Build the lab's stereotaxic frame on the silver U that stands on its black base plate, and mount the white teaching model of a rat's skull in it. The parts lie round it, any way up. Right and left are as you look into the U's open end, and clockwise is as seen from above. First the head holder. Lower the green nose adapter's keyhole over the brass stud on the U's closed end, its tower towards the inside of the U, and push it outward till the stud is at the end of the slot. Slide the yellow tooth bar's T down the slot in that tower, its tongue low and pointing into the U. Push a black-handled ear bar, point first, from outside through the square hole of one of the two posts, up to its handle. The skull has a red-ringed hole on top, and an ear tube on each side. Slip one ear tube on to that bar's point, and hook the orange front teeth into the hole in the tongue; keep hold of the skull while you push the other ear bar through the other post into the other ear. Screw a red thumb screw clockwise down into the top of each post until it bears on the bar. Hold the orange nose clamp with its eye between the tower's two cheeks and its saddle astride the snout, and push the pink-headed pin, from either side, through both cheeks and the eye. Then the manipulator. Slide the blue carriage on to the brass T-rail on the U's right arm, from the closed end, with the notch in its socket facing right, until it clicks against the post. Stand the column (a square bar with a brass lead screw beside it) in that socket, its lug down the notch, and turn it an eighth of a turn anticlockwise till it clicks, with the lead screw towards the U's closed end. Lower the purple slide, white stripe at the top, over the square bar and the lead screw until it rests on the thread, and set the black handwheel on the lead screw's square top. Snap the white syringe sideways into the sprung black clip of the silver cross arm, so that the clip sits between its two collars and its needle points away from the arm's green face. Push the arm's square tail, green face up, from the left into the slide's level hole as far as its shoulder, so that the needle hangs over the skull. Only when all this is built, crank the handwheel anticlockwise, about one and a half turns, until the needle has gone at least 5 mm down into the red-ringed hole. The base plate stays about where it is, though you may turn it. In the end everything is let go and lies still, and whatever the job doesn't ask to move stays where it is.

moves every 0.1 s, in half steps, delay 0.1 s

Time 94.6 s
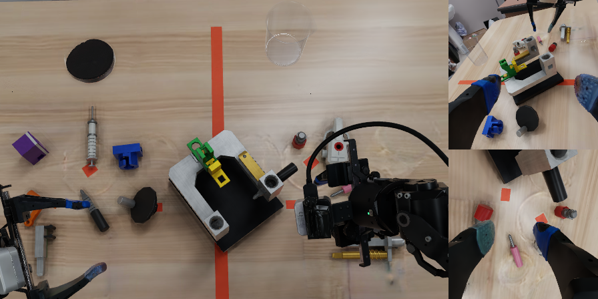C573 R532688291460588525490469594038e583619235 L464656272594512531526534409069e409609220

R495510486478522497500
R495510486478524497500
R497512482476524497500e495494520
R497512484476524497500e495490526
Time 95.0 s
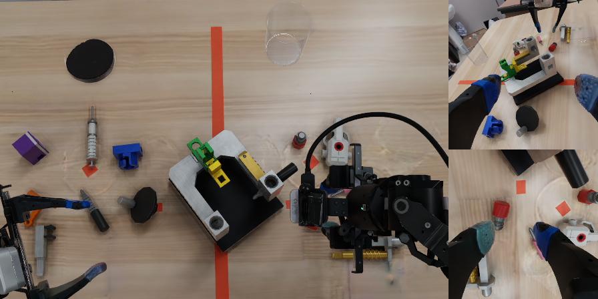C573 R533690288467593516506485599038e581621237 L464656272594512531526534409069e409609220

R505512488480522493500
R502514492482522493500
R490510494488512499500
R488508499
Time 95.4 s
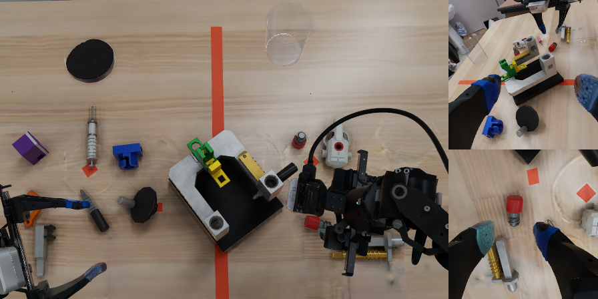C573 R535693285473596507521498598038e580620240 L464656272594512531526534409069e409609220

R490512502
R486514499498502502500
R486516497e491502512
R488516495e493502512
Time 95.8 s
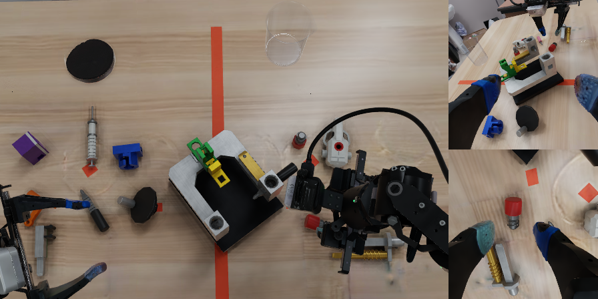C573 R535695285473596507523500597038e579621240 L464656272594512531526534409069e409609220

R488508499
R488500501
R488498501
R490500502
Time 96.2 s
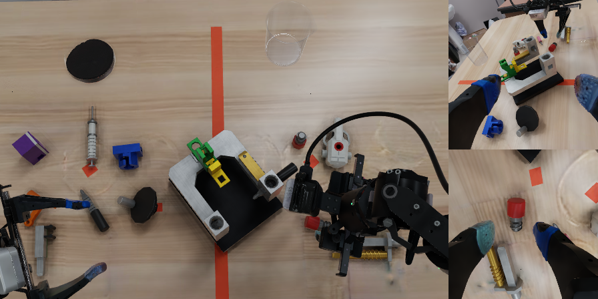C573 R535697285474596506524500597038e579621241 L464656272594512531526534409069e409609220

R490500502
R488498501
R492500502
R496500500
hold
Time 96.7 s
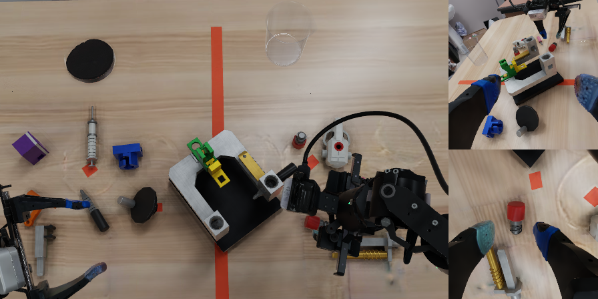C573 R534697285473596506523500597038e578621242 L464656272594512531526534409069e409609220

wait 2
R494514500498502504500
R490526502500504506500
R496524500500504504500
R500522494
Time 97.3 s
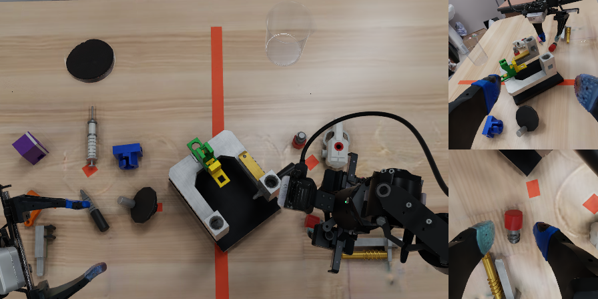C573 R532699286470595507525501597038e577622242 L464656272594512531526534409069e409609220

R498520498
R494520496
R498514496
R500514496
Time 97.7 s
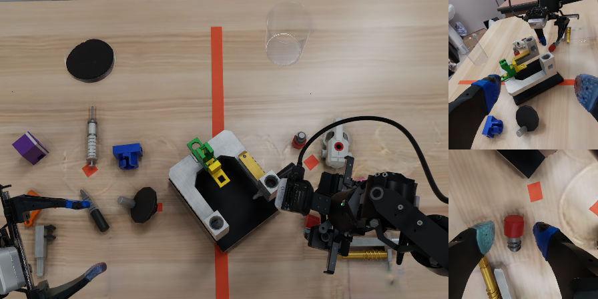C573 R531702286469595507525501597038e575624242 L464656272594512531526534409069e409609220

R500516496
R496518494
R498516496
R500510496498500500461
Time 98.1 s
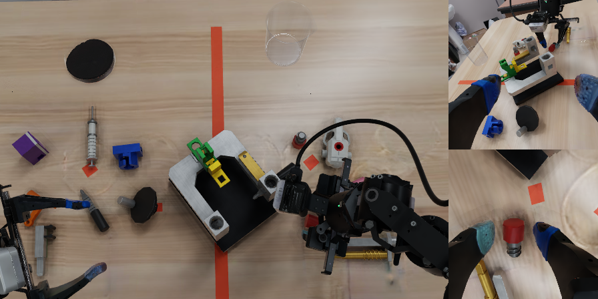C573 R531705286469595507526501597038e574625243 L464656272594512531526534409069e409609220

R502506496498500500461
R500504496498500500476
R500504496498500500480
R500504496498500500480
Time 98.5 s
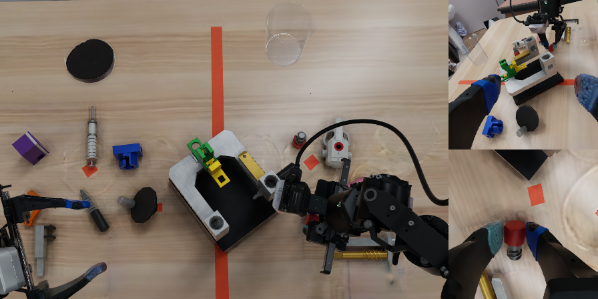C573 R531705286469595507526501597021e574625243 L464656272594512531526534409069e409609220

R500502496500500500480
R500502496
R500504494
R502504494
R502504494
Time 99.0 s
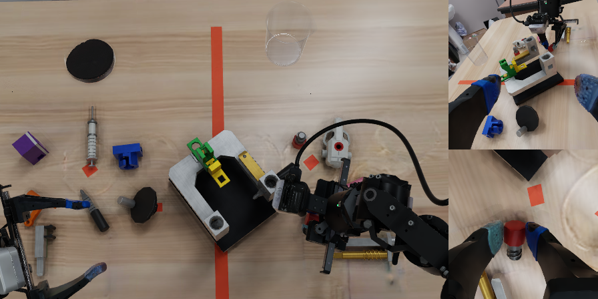C573 R531705286469595507526501597021e574625243 L464656272594512531526534409069e409609220

R502504494
R502502494
R500502494
R502504494
R504504494
R502504494
R498458498502502504490
R496414500506506510490
R493404512515508521490
R493418520521510525490
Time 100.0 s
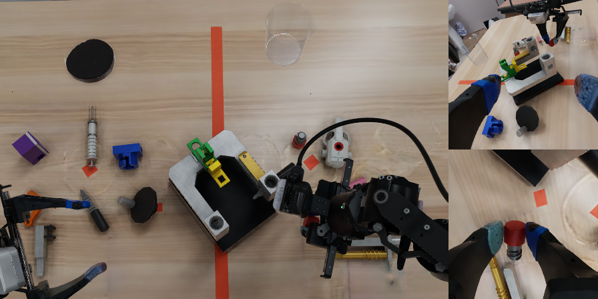C573 R529696285464593510528501596021e578622240 L464656272594512531526534409069e409609220

R489440512521512527490
R490452510519514529490
R492460510519514529490
R495462512521514527490
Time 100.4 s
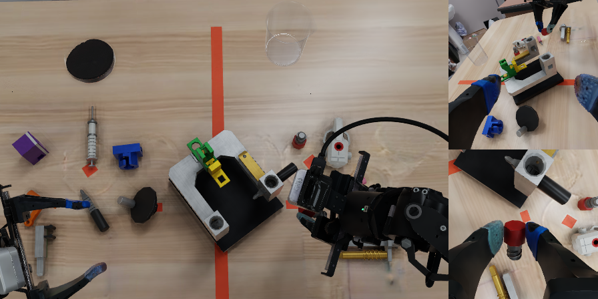C573 R525684289447581526537494593021e584617235 L464656272594512531526534409069e409609220

R496468510519512527490
R494470510519512527490
R493474512521514527490
R494476510519514527490
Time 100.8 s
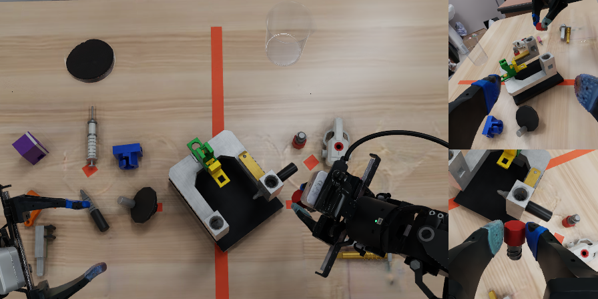C573 R523677291435563543547490587021e586616230 L464656272594512531526534409069e409609220

R496478510519512525490
R495480512519514525490
R493482512519514527490
R488482509519512529490
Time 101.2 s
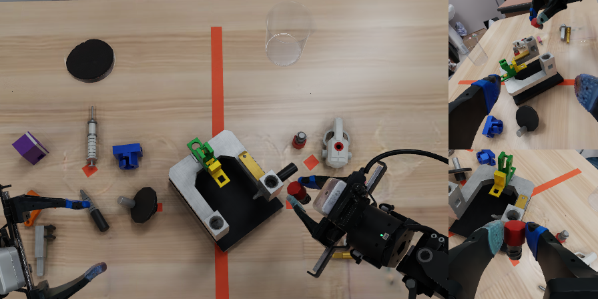C573 R521671293429542556557488581021e586618227 L464656272594512531526534409069e409609220

R488484509519512529490
R487484511519514529490
R487486511519514529490
R489486512521514529490
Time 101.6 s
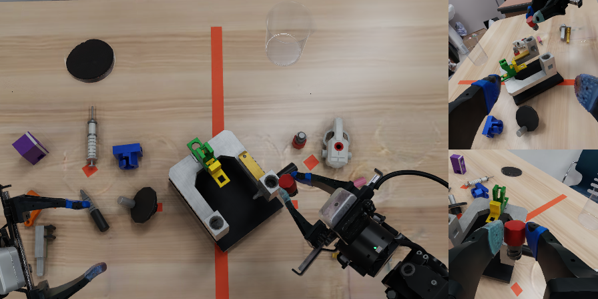C573 R518667295428518567567491574021e582623226 L464656272594512531526534409069e409609220

R489488512521514529490
R490490510519512529490
R490494510517512527490
R491498512517514527490
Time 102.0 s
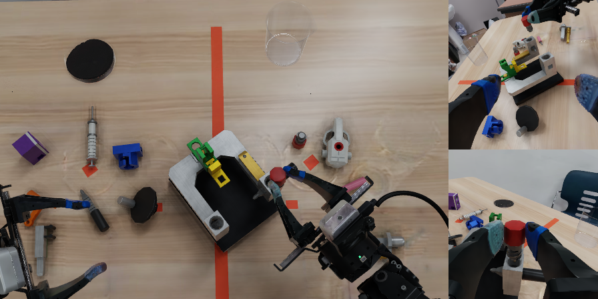C573 R516664296433493574574496567021e575631225 L464656272594512531526534409069e409609220

R496506508511508517490
R500514506504504506490
R504516506
R498510506502500502490
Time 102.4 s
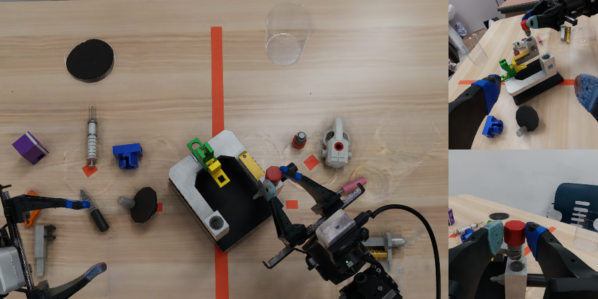C573 R516666297438482577578499563021e569636225 L464656272594512531526534409069e409609220

R500506504
R500500504e488508497
R500496504e492506496
R502498506
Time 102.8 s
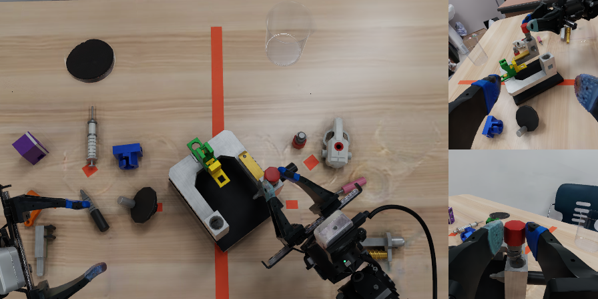C573 R515667297438481576578499563021e567637226 L464656272594512531526534409069e409609220

R500500502
hold
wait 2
R502504502502502500490
R502508502
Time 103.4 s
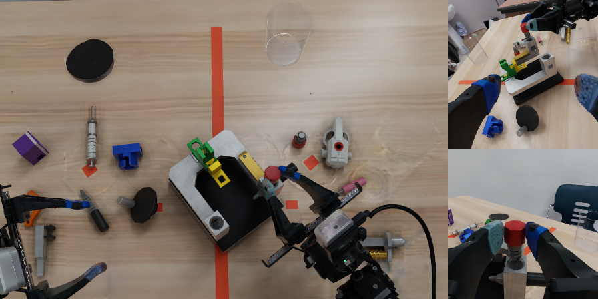C573 R515667297438481576578499563021e566638225 L464656272594512531526534409069e409609220

R502512500500502500490
R504510502502504500490
R500506500
R500504500500500500490
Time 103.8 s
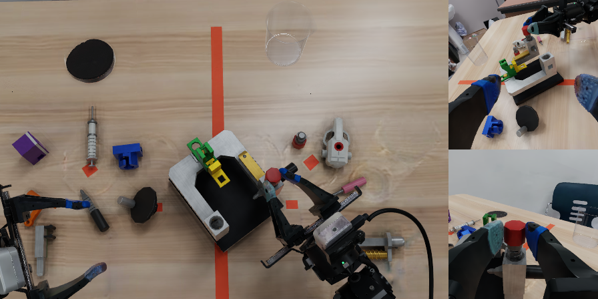C573 R516670297440481578579499561021e565639225 L464656272594512531526534409069e409609220

R498504500
R498504500
R498506502
R500506502
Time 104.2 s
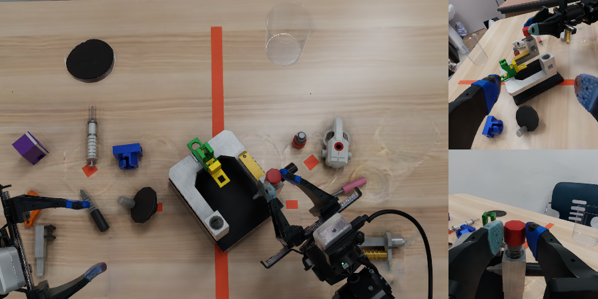C573 R516671297440481578579499561021e564639226 L464656272594512531526534409069e409609220

R500504500
R500504502
R500506502
R500506502
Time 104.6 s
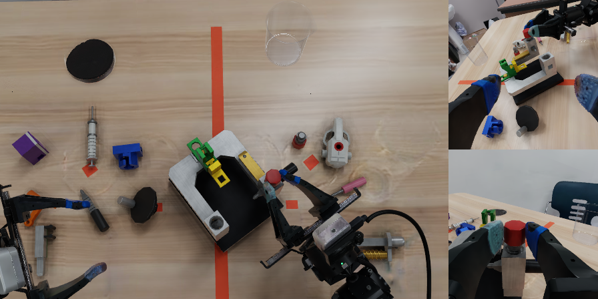C573 R516672297440481578579499561021e563639226 L464656272594512531526534409069e409609220

R500506502500500498490
R500508502
R500506502
R500506502
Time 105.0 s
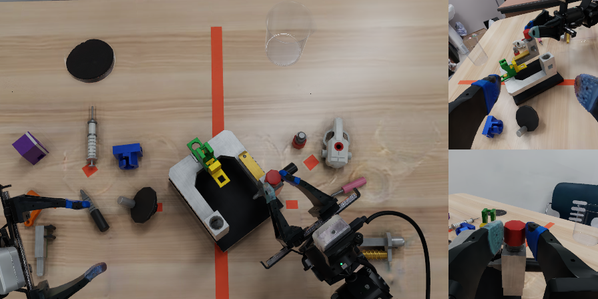C573 R516672297440480577579499561021e562640227 L464656272594512531526534409069e409609220

R500506502
R500506502
R500506502
R500506502
R500500500500500500490
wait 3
R500500500500514500490
R502500500500528500490
R500504500498536502490
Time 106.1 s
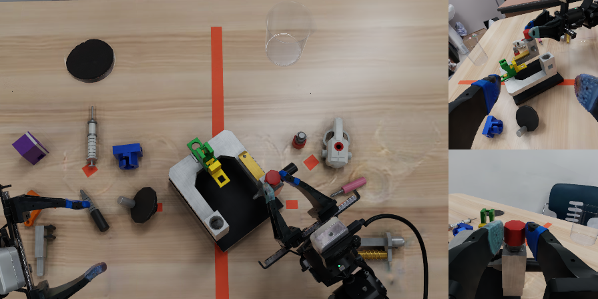C573 R516672297444479580582498557021e561640226 L464656272594512531526534409069e409609220

R500502500498536502490
R500502500498536502490
R498502500498534502490
R498502500498534502490
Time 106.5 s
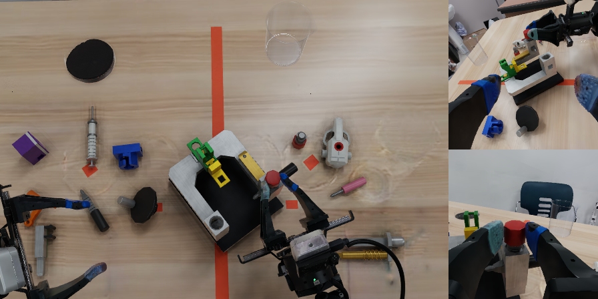C573 R517672297466479592594497534021e556643221 L464656272594512531526534409069e409609220

R500502500498534502490
R498502498498520502490
R498502498498506502490
hold
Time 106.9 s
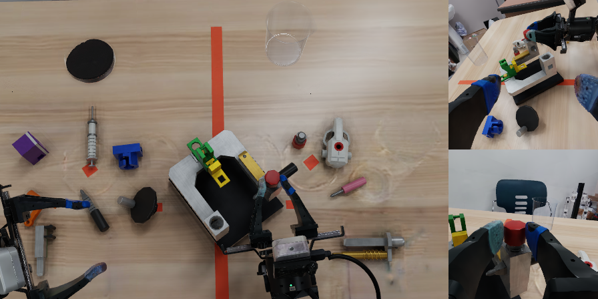C573 R517672297484479597599498516021e550644218 L464656272594512531526534409069e409609220

hold
R500500500500500500516
R500500500500500500516
R500500500500500500513
hold
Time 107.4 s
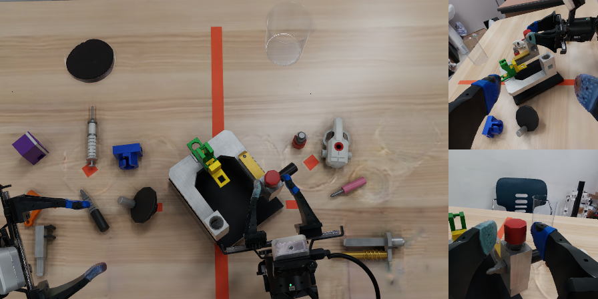C573 R517673297484480597599498516034e550644218 L464656272594512531526534409069e409609220

R500498500496490494500
R498500500489480487500
R504498500487474483500
R504498498485474483500
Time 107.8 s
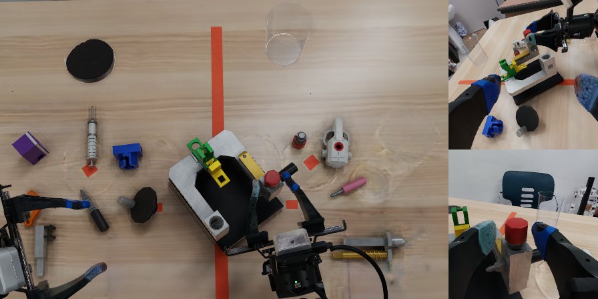C573 R517674298475487596597495524035e555643218 L464656272594512531526534409069e409609220

R500498498485472483500
R500496500485472483500
R502496502487472481500
R502494504487472481500
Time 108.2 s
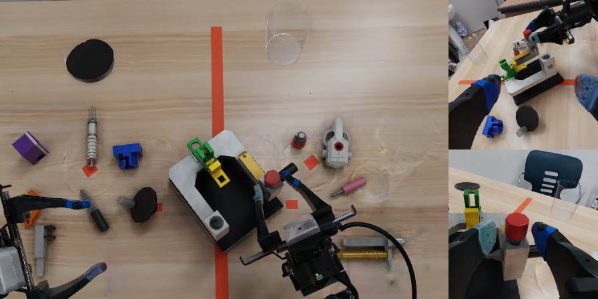C573 R516675297457504590590489543035e566638220 L464656272594512531526534409069e409609220

R502496504485472481500
R502494502485472481500
R502496502485472481500
R504496502485472481500e527472517
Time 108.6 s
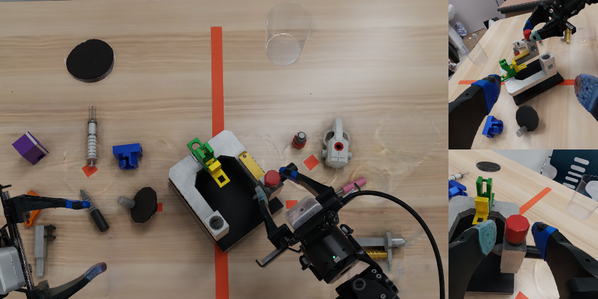C573 R515675298442521579578486561035e574632224 L464656272594512531526534409069e409609220

R504496504485472481500e523474517
R506496504485474481500
R508494506487474481500
R508496506485472481500
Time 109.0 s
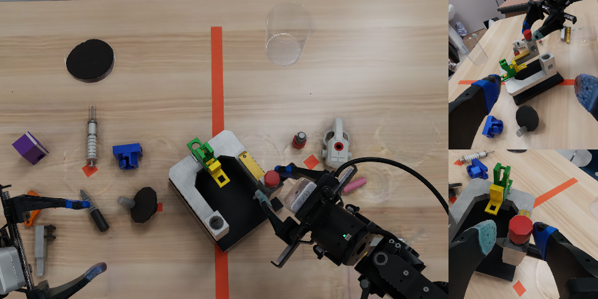C573 R513676297431538561561486578035e578628228 L464656272594512531526534409069e409609220

R508498504485472481500
R510498506485474481500
R512502505485476481500
R512500507485476481500
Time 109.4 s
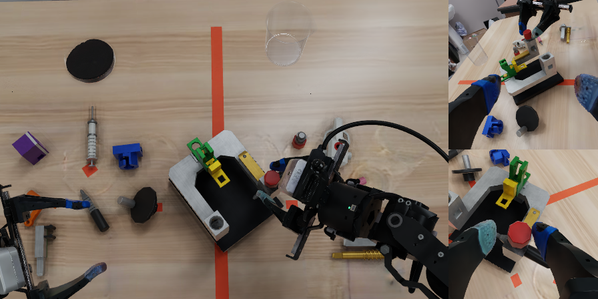C573 R512676297425553540542491590035e579624234 L464656272594512531526534409069e409609220

R508502504485476483500
R504500506485476485500
R500500504485476485500
R502498506487478483500
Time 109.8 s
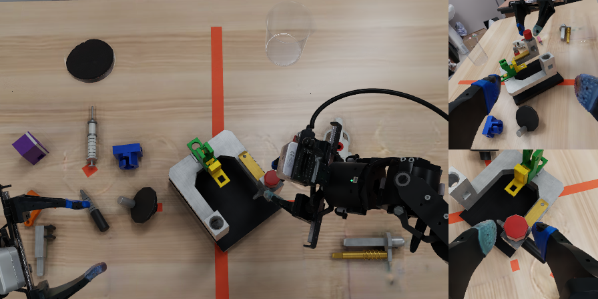C573 R513678296427566519524499597035e578622241 L464656272594512531526534409069e409609220

R502498506492488492500e496468542
R506498506498496496500
R504500502500500498464
R502498504502500500464
